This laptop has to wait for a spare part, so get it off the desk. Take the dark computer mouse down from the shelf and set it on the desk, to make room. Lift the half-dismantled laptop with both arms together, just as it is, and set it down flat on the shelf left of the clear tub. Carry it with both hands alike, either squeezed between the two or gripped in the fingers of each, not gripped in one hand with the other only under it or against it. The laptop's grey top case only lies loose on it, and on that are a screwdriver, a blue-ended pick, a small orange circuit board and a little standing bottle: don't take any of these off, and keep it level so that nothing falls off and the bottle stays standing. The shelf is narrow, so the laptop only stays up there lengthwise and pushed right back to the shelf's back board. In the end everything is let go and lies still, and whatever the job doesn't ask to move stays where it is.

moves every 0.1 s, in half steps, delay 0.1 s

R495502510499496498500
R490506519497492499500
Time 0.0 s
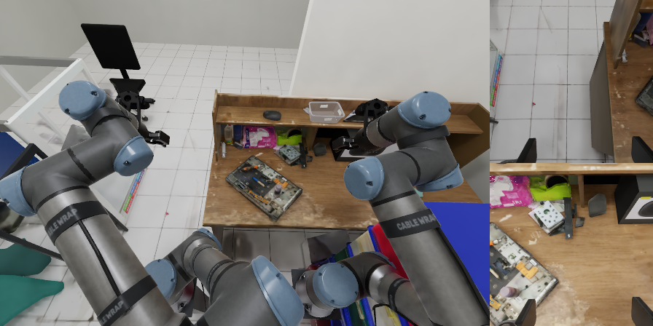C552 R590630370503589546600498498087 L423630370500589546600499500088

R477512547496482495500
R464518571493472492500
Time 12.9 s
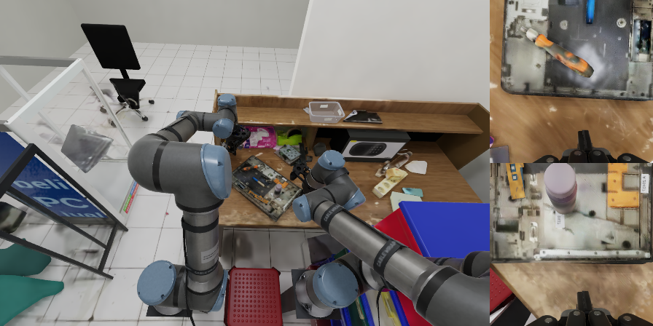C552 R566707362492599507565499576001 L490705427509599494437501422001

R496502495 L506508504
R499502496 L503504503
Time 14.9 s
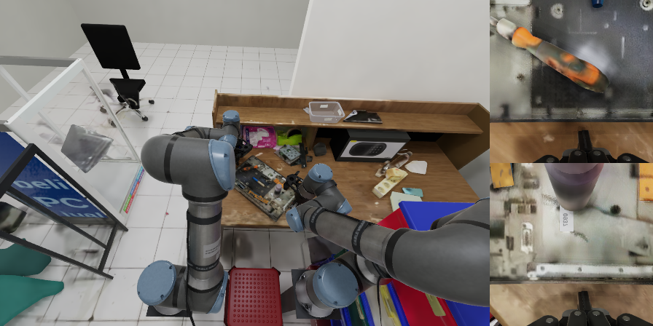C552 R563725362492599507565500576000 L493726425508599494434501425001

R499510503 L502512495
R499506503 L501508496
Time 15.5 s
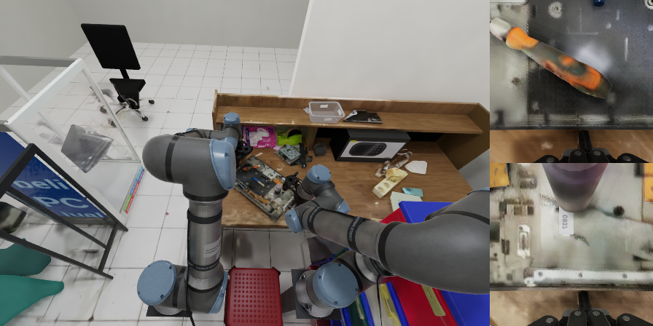C552 R562727362492599507565500576000 L493728425508599493434501425001

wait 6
R498498501 L502498499
R499498503
R497498503 L503498497
R495498504 L503498497
R494498506 L503498497
R494500506 L503498497
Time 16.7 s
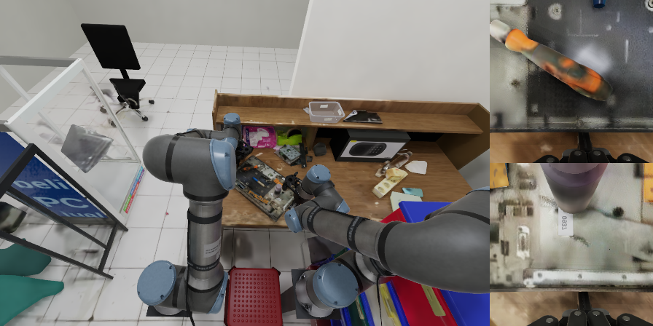C552 R562727363492599507565500576000 L494728425508599493434500425001

R496500506 L504498494
R496500506 L504498494
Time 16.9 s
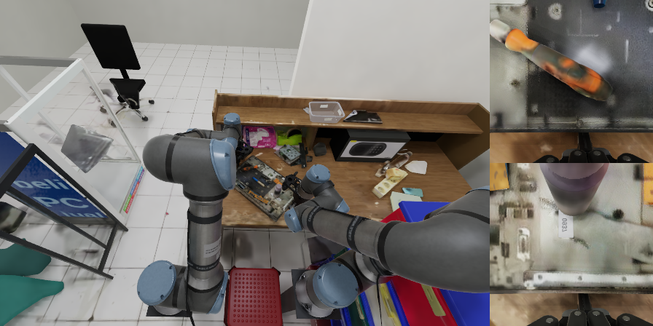C552 R562727363492599507565500576000 L494728424508599493434500425001

R496496506 L504494494
R494492506 L504490494
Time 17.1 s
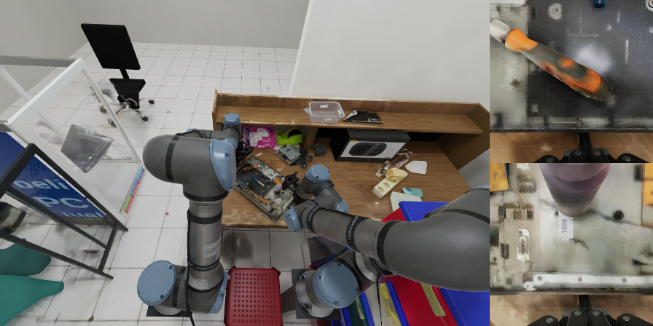C552 R562727363492599507565500576000 L494728424508599493434500425000

R494482506 L506480494
R494472506 L507472495
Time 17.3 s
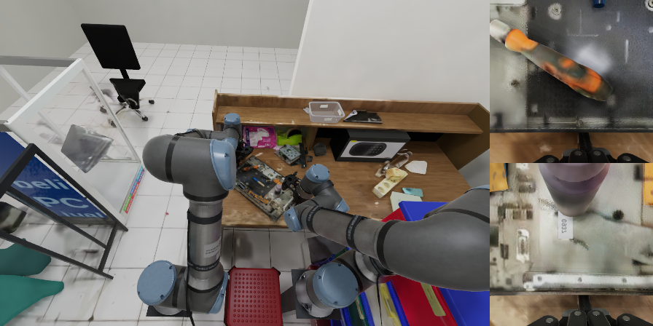C552 R562727363492600506565500576000 L494728424508599493434500425000

R492466507 L507468495
R493464509 L508466497
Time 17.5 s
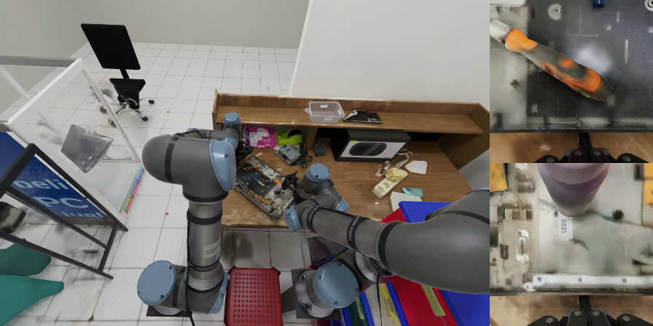C552 R562726363493600506565500576000 L494727424508599493434500425000

R493472509 L508474497
R493478509 L508480497
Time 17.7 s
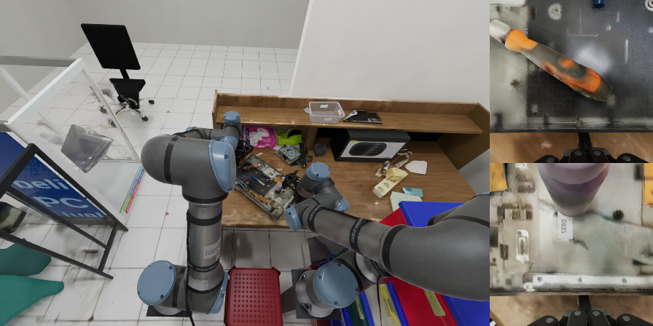C552 R562725363493600506565500576000 L494725424508599493434500425000

R493484509 L508488497
R493488509 L508492497
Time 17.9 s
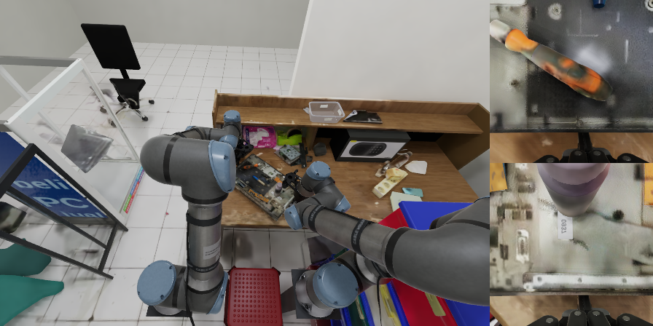C552 R562723363493600506565500576000 L494724424508599493434500424000

R493492509 L507494495
R493492509 L507494495
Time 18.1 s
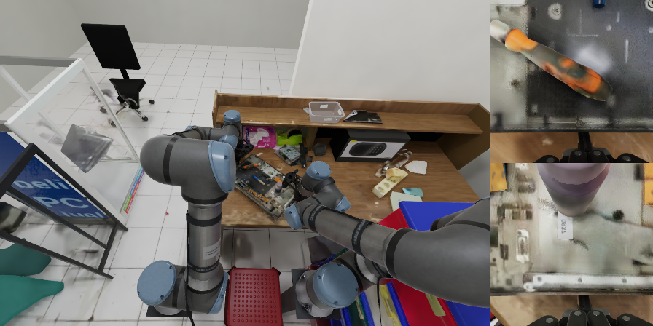C552 R562723363493600506565500576000 L494724424508599493434500424000

R493492509 L507494495
R493492509 L507496495
R493494509 L507496495
R492494507 L507496495
R492494507 L507496495
R493494509 L507496495
R494488513503498501500 L505492496499498498500
R495484517503496501500 L502486495
R502468529503490501500 L498472494499490498500
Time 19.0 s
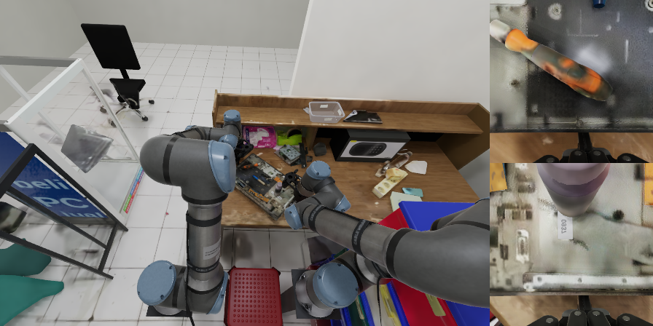C552 R562723363493600506565500576000 L494724424508599494435500424000

R507456542503484501500 L491460493497486499500
R513434559503476501500 L484440491497478499500
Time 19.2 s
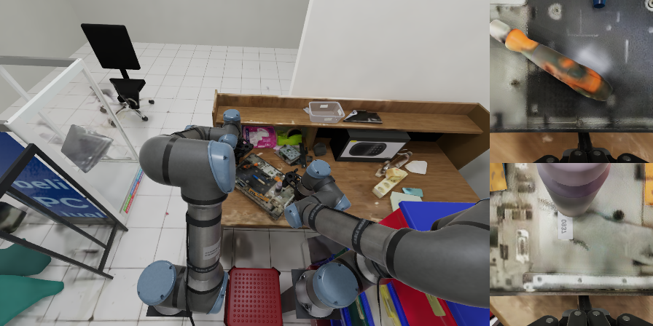C552 R562722364493600505564500577000 L493722424508599494436500423000

R518418574501470502500 L479422490499472498500
R523398594501462504500 L472402489499464498500
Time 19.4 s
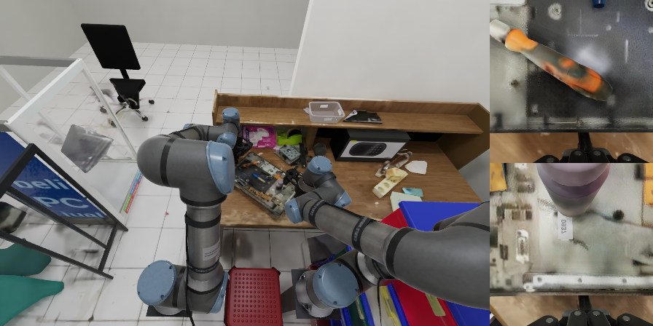C552 R564718367493600505560500580000 L491719424508599494440500420000

R526384607501458504500 L469386486499458498500
R527372620501452504500 L468376482499454498500
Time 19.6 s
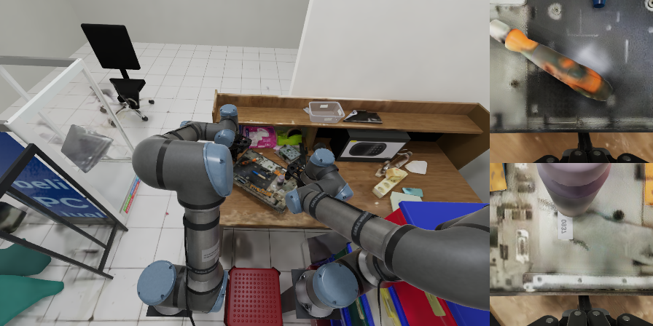C552 R566712373493600504553500585000 L489713423508600494446500416000

R520398595501462504500 L477400485499464498500
R517394600501460504500 L479396484499462498500
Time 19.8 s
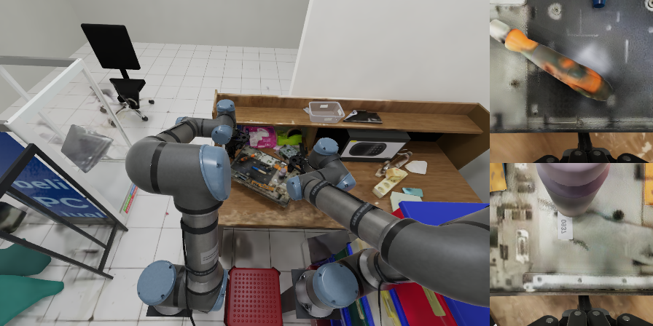C552 R567707378492600504547500588000 L487708423509600495453500412000

R516390603501460504500 L482392481501460497500
R515380616501456504500 L480380480501456497500
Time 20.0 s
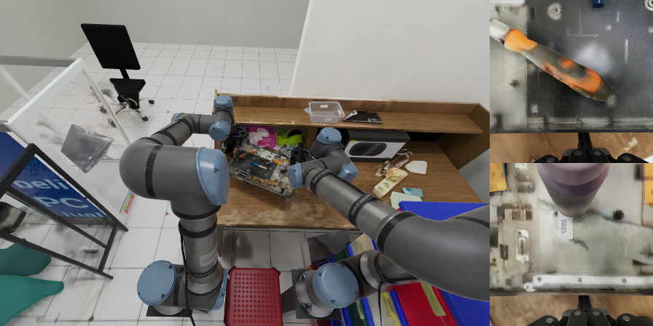C552 R569701384492600503540501592000 L485702422509600495460499409000

R514372625501452504500 L482370479501452497500
R507398600501462502500 L489398483501462497500
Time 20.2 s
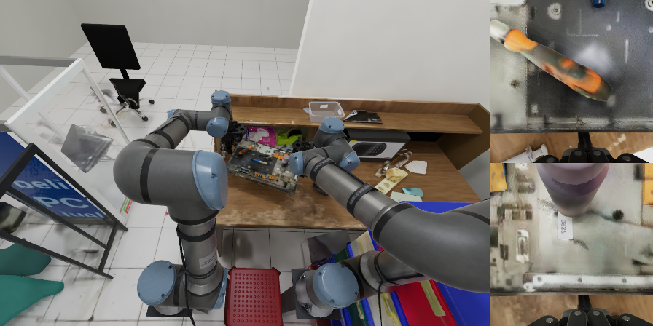C552 R570694390491600502532501595000 L484695421509600496468499405000

R505396602501460502500 L491394482501462497500
R502396604501462502500 L494394489501464497500
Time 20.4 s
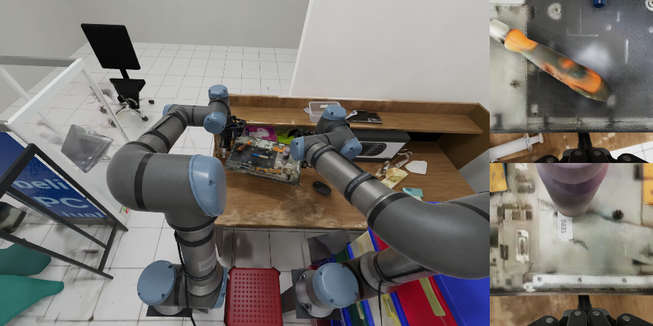C552 R571687397491600501523501597000 L483689420509600497477500403000

R501386613501462502500 L495384493501464497500
R498388611501466504500 L498384505501468497500
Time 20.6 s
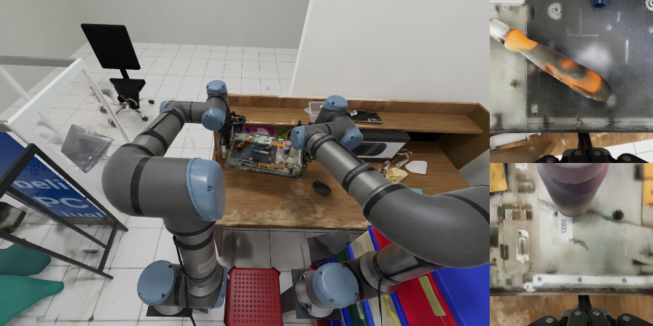C552 R572681403491600501516501599000 L482683419510600498484500401000

R496390606501470504500 L500386513501472497500
R494406589501478504500 L503400520501478497500
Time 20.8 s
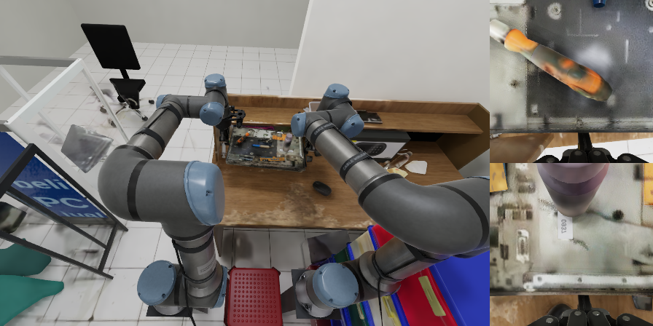C552 R572674409491600500508501600000 L481676419510600499491500400000

R493420575501482502500 L504414522501484497500
R493440556501488502500 L505434519501488497500
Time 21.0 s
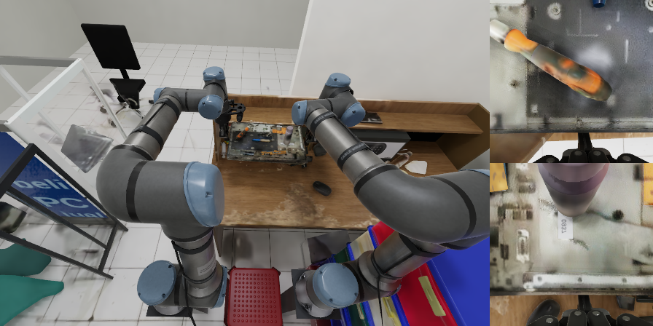C552 R572669415491600500503500600000 L481670420510599499496500400000

R494456541501492502500 L506450517501492497500
R493472528 L507470512
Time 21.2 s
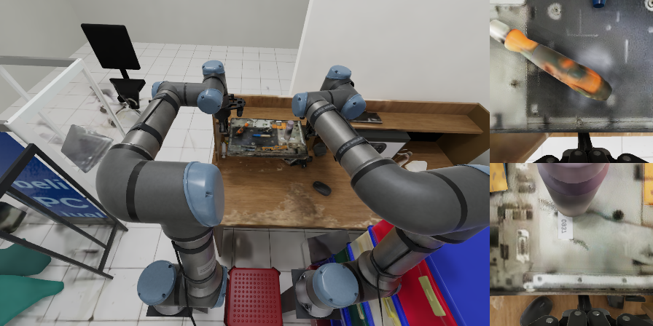C552 R572665419491600500500500600000 L481666421510599500499500400000

R494482517 L507482508
R493490511 L506488504
